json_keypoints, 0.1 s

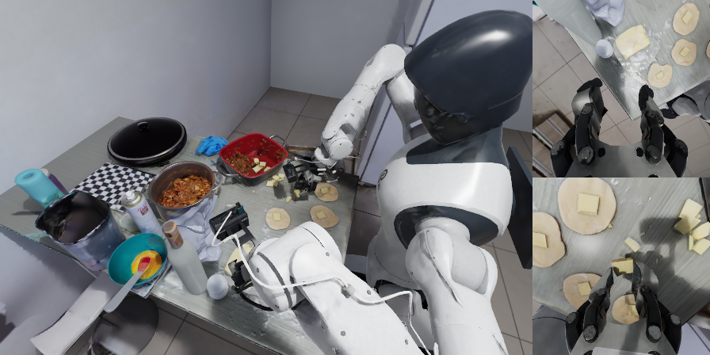R 370 -43 326, 35 23 -91, 56 -83 0, 29. L 383 384 528, 42 -27 -87, -55 -84 -1, 51. Camera 265 591 1045, 25 -65 -71, -93 -36 0
{"right": {"points": [328.0, -70.5, 434.7, 356.6, -22.3, 325.8, 383.7, -63.0, 325.9]}, "left": {"points": [333.4, 415.7, 632.2, 364.0, 354.3, 527.6, 402.6, 413.3, 528.0]}}

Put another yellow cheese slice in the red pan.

{"right": {"points": [367.8, -84.5, 459.3, 406.6, -47.9, 351.3, 419.1, -63.5, 352.3]}, "left": {"points": [333.3, 415.7, 632.1, 364.0, 354.3, 527.5, 402.6, 413.3, 527.9]}}
